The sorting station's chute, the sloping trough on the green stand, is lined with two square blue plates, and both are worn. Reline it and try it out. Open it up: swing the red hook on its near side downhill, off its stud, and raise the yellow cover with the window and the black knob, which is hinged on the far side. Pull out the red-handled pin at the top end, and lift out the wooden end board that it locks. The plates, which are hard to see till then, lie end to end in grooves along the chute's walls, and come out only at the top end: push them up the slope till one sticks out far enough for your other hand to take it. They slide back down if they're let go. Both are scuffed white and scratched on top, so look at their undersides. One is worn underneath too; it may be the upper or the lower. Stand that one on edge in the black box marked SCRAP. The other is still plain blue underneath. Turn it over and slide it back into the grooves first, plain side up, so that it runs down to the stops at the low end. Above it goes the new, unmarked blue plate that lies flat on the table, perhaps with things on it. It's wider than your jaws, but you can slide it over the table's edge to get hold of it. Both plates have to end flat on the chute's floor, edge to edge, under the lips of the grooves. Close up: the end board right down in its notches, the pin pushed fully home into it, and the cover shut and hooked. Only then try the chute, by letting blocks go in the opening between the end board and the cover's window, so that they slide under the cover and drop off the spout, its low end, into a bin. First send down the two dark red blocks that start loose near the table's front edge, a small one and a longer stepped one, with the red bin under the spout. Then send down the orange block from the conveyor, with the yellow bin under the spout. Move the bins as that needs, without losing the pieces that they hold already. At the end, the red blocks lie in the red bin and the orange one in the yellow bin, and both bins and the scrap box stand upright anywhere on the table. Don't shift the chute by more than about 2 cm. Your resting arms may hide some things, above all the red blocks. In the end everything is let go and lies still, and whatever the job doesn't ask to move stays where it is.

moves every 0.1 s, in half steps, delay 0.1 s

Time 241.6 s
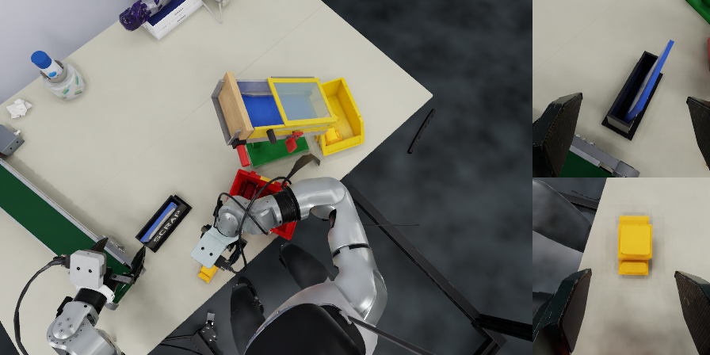C575 R471694257467579448416502555061e528655283 L431667263518554582598497481075e445661196

hold
R486522486499500502486
R474544469499500502486
R480540474500500500492
R488540483
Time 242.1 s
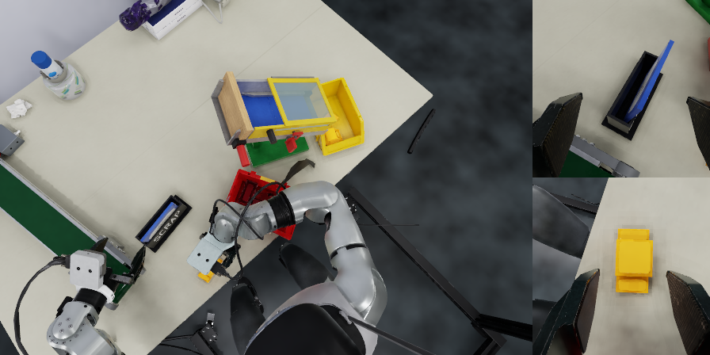C575 R468699252467578447416501554049e525658281 L431667263518554582598497481075e445661196

R490542481
R491534482
R498518496
R502508501501500498460
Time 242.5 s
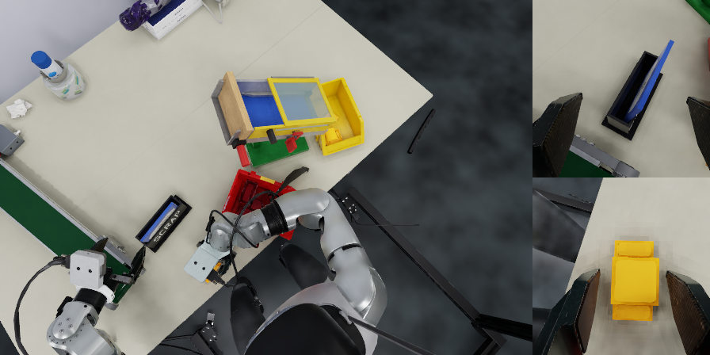C575 R466703250467579448416501554049e523661279 L431667263518554582598497481075e445661196

R503504497498500499460
R504504498498500499466
R504504498498500499472
R504504498498500499472
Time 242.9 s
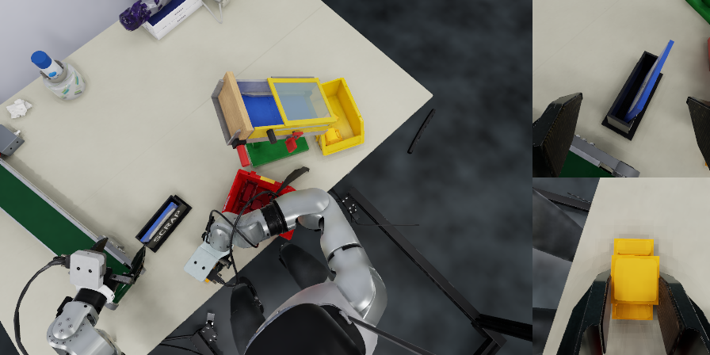C575 R466704250467579448416501554028e523661279 L431667263518554582598497481075e445661196

R504504498498500499472
R504470501
R506438502
R513408513497506503490
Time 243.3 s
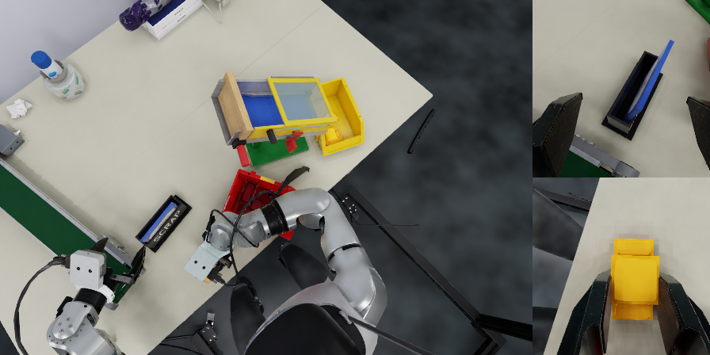C575 R467700251468579448416502555028e524659281 L431667263518554582598497481075e445661196

R519396524494510508490
R533392535493516512490
R540386540493518515490
R547386546496520517490
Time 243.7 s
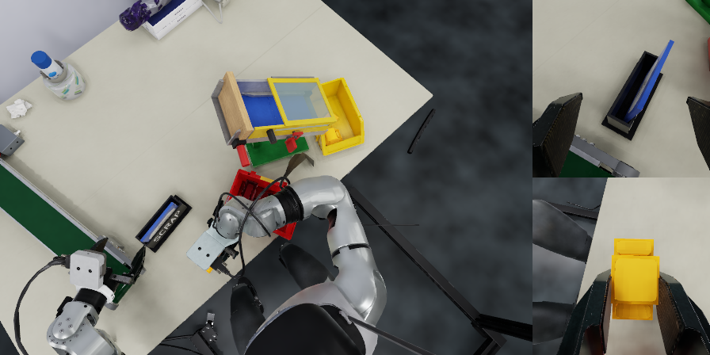C575 R472683258459576450422499563028e531651284 L431667263518554582598497481075e445661196

R552390550496522517490
R555396555496526520490
R557398557498528522490
R559402564499530523490
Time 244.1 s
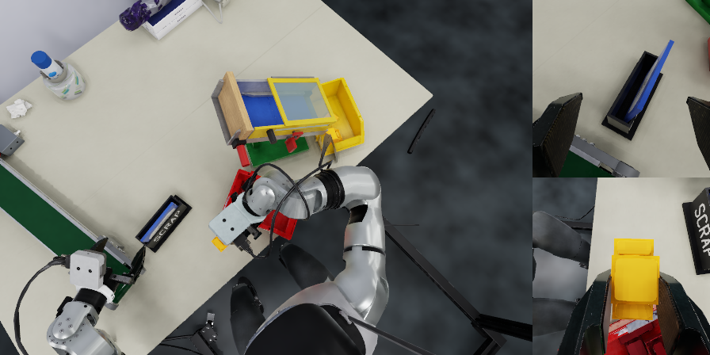C575 R483666269444571458435493576028e546644285 L431667263518554582598497481075e445661196

R559404566499530523490
R559410574501532524490
R558410581503534525490
R550422574504530524490
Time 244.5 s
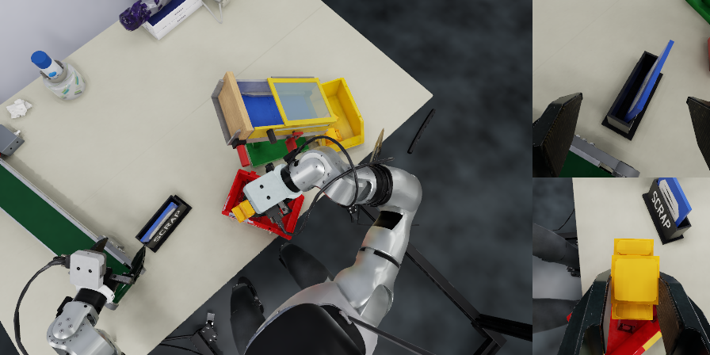C575 R495652282430565472453487587028e559639281 L431667263518554582598497481075e445661196

R542432568504526521490
R537440566505526519490
R526456550506520512490
R527462553506520512490
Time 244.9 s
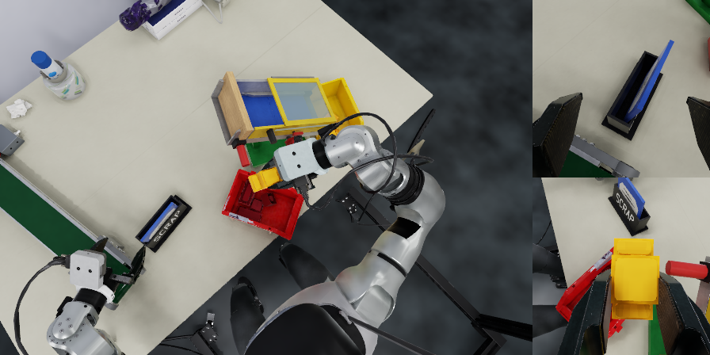C575 R501643292420558483468482593028e566637277 L431667263518554582598497481075e445661196

R529464562505524509490
R535464575504528511490
R532468581505530509490
R529474585505530509490
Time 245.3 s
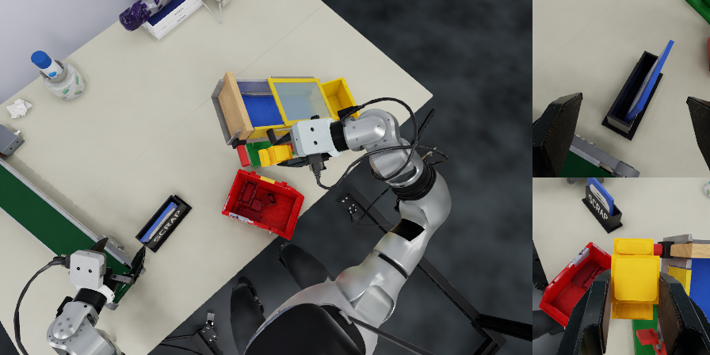C575 R506638302416553496482479596029e566635276 L431667263518554582598497481075e445661196

R523482570505524504490
R515494574502522501490e489478504
R511502581501524498490e478482511
R509506562500518497490
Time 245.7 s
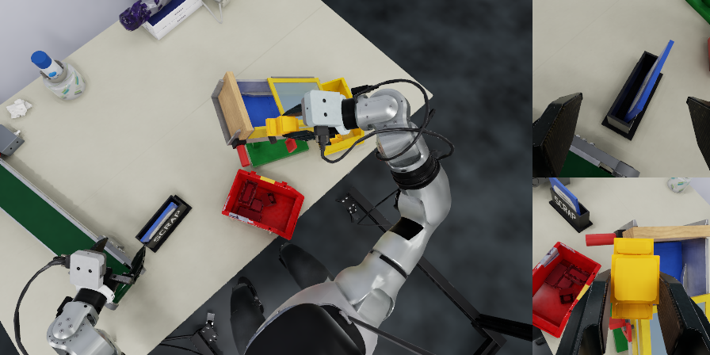C575 R507635315414550508495476597029e564633277 L431667263518554582598497481075e445661196

R502522561498516493490
R493528569498516490490
R494518555501514493490
R493530553499514489490
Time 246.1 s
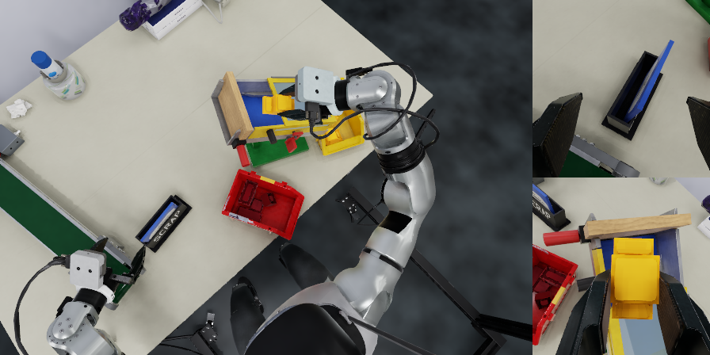C575 R505638325416552514502477597029e557633281 L431667263518554582598497481075e445661196

R480536556499510486490
R480524550500508490490
R491526536500506490490
R492530522501506493490
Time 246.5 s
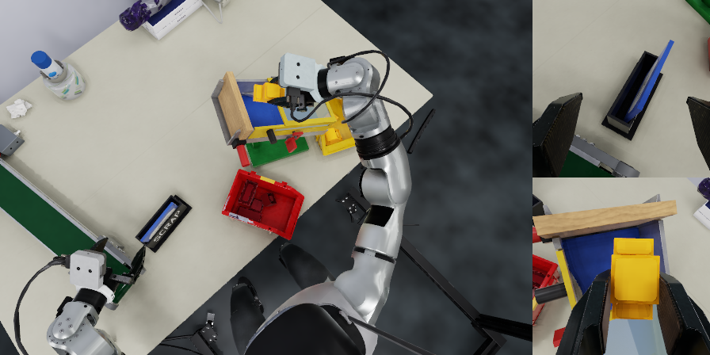C575 R502643332420557517505478598029e550634284 L431667263518554582598497481075e445661196

R478534511
R473536504
R470532499
R478510498e500502500
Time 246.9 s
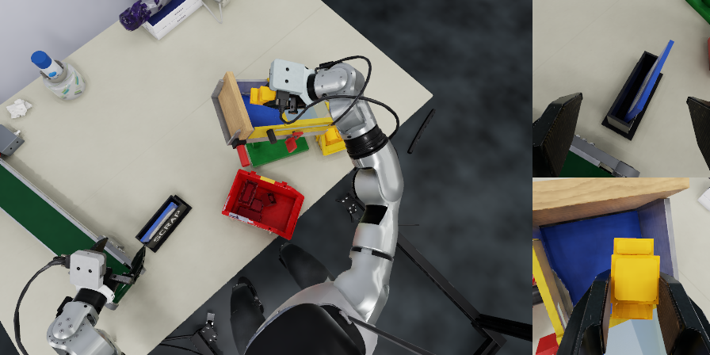C575 R498651334422560518506478597029e548636285 L431667263518554582598497481075e445661196

R484508500e500498500
R486512499
R486514499
R484512497
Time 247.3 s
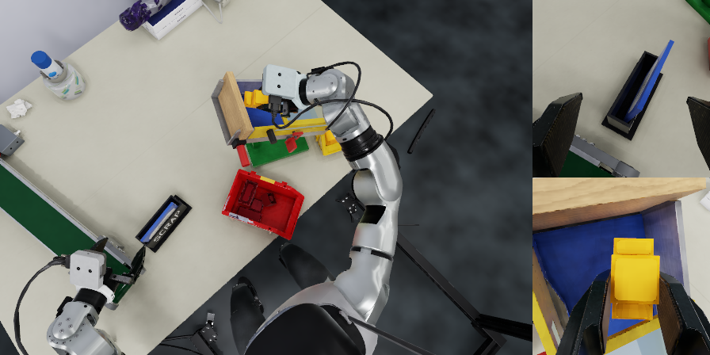C575 R495654334422559518506478597029e548638285 L431667263518554582598497481075e445661196

R486508499
R488506498
R488506498
R488506498
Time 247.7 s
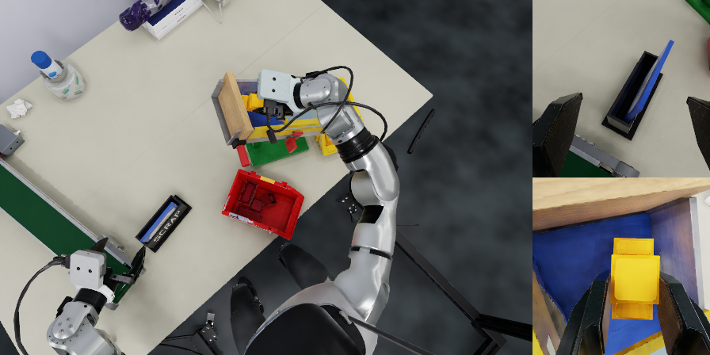C575 R494657333422560518506478597029e547639285 L431667263518554582598497481075e445661196

R491500498
R496496499
R496492499
R497492500
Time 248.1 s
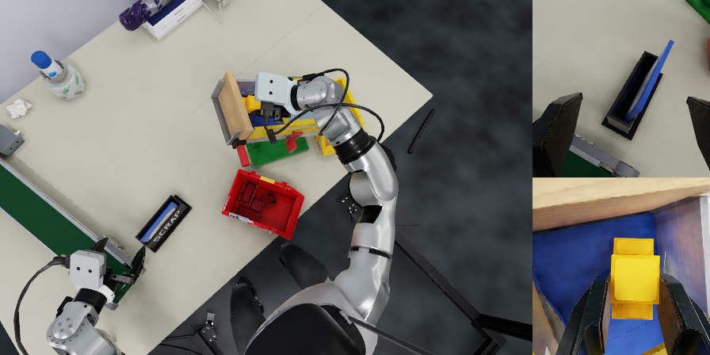C575 R493658333422560518506478597029e547640286 L431667263518554582598497481075e445661196

R497492500
R497492500
R500492500
R500494500
R500496500
hold
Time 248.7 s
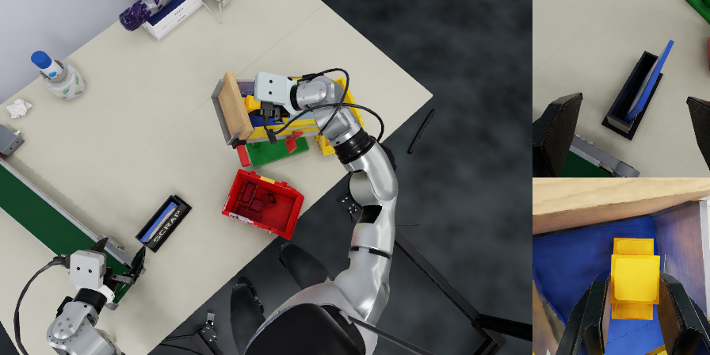C575 R492657333421559518506478597029e547640286 L431667263518554582598497481075e445661196

hold
hold
R500498500500500500514
R500498500500500500512
R500500500500500500509
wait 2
